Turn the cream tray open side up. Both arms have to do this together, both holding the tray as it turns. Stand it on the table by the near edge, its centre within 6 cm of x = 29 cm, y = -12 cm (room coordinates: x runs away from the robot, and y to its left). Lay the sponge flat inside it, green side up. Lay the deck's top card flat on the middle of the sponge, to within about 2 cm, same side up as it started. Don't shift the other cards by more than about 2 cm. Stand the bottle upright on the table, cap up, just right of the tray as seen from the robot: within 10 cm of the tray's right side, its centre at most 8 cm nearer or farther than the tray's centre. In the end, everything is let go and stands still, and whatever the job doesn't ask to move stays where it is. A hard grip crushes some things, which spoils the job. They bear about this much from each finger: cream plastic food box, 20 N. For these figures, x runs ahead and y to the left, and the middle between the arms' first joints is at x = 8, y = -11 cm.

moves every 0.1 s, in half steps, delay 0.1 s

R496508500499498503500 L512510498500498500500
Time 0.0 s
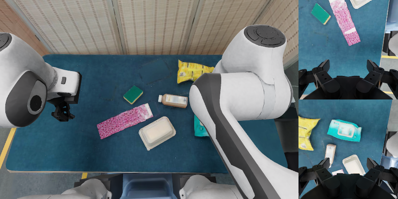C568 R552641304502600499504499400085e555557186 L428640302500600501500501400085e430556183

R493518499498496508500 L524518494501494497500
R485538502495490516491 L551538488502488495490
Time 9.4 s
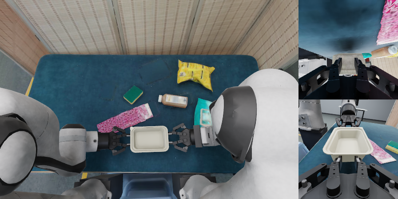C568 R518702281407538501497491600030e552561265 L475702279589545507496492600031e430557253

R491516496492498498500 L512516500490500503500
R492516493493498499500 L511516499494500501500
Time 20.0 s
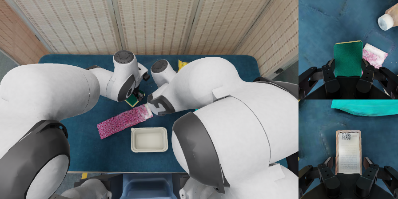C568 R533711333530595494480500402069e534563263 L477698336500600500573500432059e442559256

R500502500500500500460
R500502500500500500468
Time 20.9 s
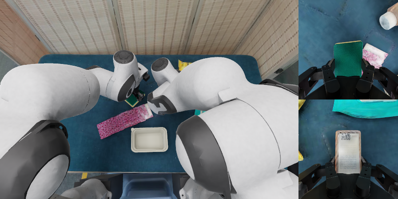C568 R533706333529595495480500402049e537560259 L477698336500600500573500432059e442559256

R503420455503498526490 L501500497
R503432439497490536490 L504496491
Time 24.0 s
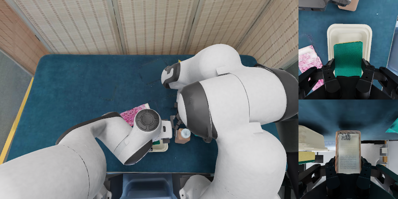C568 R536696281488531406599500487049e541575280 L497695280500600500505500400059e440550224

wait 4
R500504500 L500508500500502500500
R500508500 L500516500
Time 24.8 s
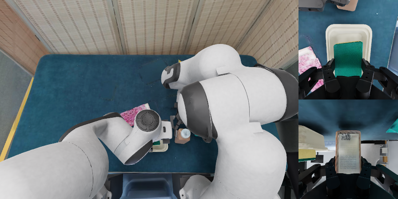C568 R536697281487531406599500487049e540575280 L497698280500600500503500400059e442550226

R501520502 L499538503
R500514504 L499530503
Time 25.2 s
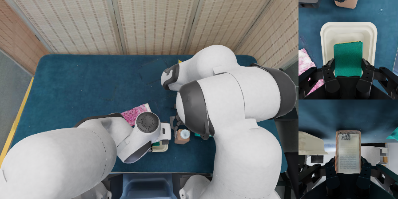C568 R536700281487531406599500487049e540577282 L497704280500600499502499400059e445552234

R500506500500500500530 L499502503503500501508
R501506502500500500530 L498502501503500501508
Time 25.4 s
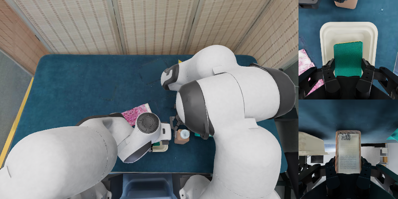C568 R536700281487531406599500487049e540577282 L497705280500600499502499400059e446552235

R501504502500500500530 L498502501500500500506
R501506502500500500521
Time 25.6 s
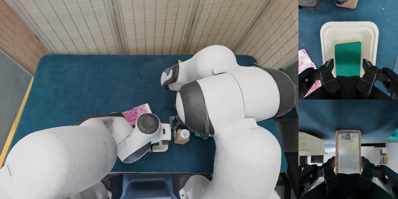C568 R536700281487531406599500487062e540577282 L497705280500600500502500400067e446552235

R501506502500500500511
R501506502
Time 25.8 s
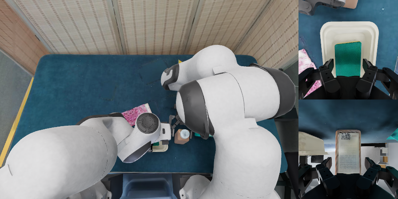C568 R536700281487531406599500487077e540577282 L497705280500600500502500400067e446552235

R501504502
hold
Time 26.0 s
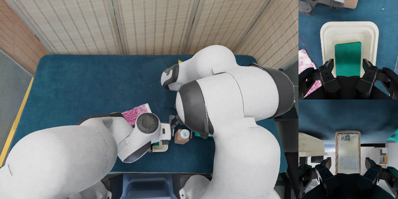C568 R536700281487531406599500487078e540578282 L497705280500600500502500400067e446552235

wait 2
R500498509 L500490500
R501496518 L500480500
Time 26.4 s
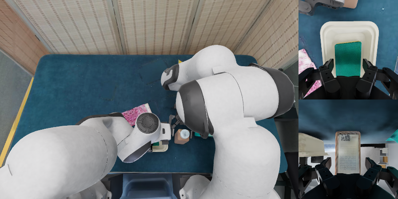C568 R536701281487531406599500487078e540578282 L497705280500600500502500400067e446552235

R503486539 L490460506500498500500
R507480553500498500500 L477450513500496500500
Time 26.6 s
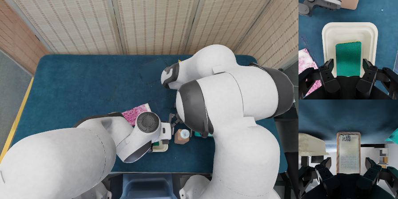C568 R536700284487531406599500486078e540578283 L497703281500600500503500400067e444551232

R499470573513494499500 L449444533500492500507
R488464582526490497500 L431444549500488500507
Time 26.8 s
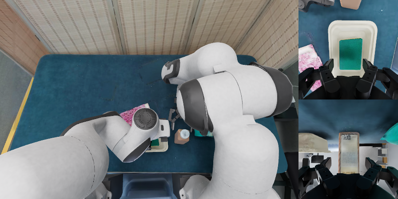C568 R537698290488533406599501487078e541579283 L494697283500600500505500400068e441550226

R464454584544484496493 L412444565500486500511
R449452581555480497493 L408446565500484500506
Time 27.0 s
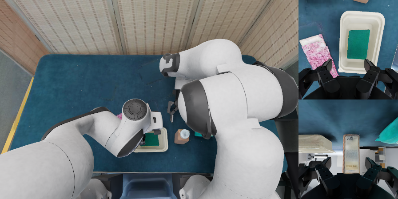C568 R535694300492545411600502492077e541575280 L485691289500600500511500401075e437549221

R424466553563480497493 L400452555500484500508
R411478529562480500500 L395460546500484500500
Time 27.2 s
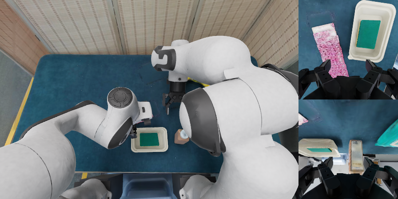C568 R530690308497559419600502498071e540570274 L478687294500600500516500401080e434549217

R393500500561480503500 L387470524499484498500
R383504487559480504500 L379478508499486498500
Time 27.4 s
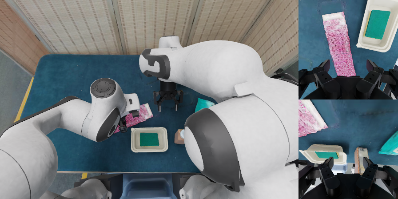C568 R520687312502576435600502506068e539562263 L467683300500600500523501403084e431549214

R379510476552482503500 L374484495500486500500
R382512476548484503500 L373486493500486500500
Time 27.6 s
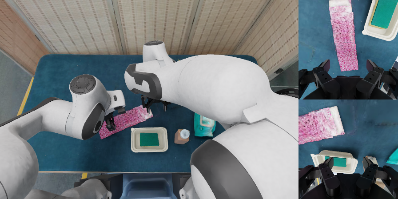C568 R503688310505591458599501516068e539556251 L450680301500600500530500405084e428549208

R382518476538486502500 L374486492500486500500
R383522471530486501500 L373486493500486500500
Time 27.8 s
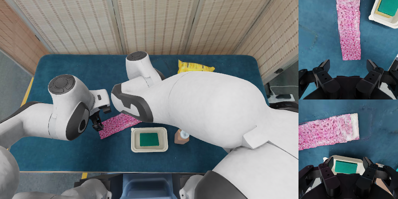C568 R490689308506596474598500522068e537554246 L437678300500600500536500407084e427550203

R384524468522486499500 L374486495500486500500
R383526471521488500500 L375486494502486499500
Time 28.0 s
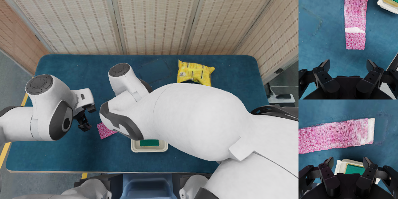C568 R477691304507599485596498527068e534555245 L423677300499600500541500409084e427550200

R383528474521488500500 L374486495502486499500
R385528474521488500500 L375486494500486500500
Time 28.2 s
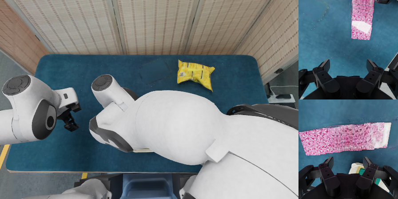C568 R464694301507599492595496532068e529557246 L409675299500600501547501412084e427550200

R398538477515492498500 L375488496497486499500
R405548482511494499500 L375488498499486498500
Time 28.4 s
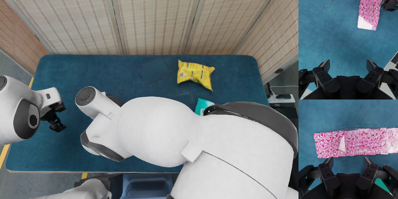C568 R452697297507600499593494535068e523560247 L395674298499600500552501415084e427550201

R425556489506498499500 L392490498499488498500
R438556491 L411492497500490500500
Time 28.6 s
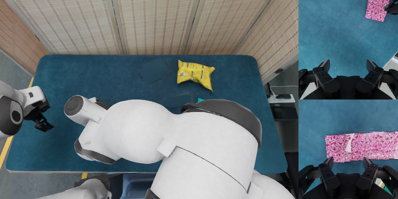C568 R443703295507600502593493537068e516564250 L382672298500600500557500418084e425550205

R461540496 L450496500
R473524501 L473498501500498500500
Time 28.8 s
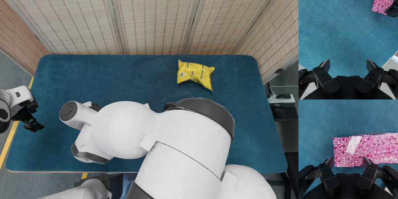C568 R437708294507600503593492537068e511568252 L374672297499600500560500420084e424549208

R489508501 L494500501
hold
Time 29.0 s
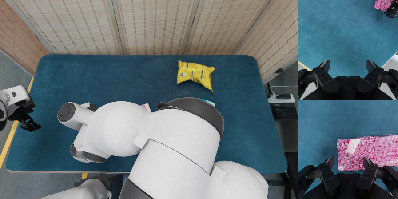C568 R435710294507600503593492536068e509570253 L372671297499600500560500420084e424549209

hold
hold
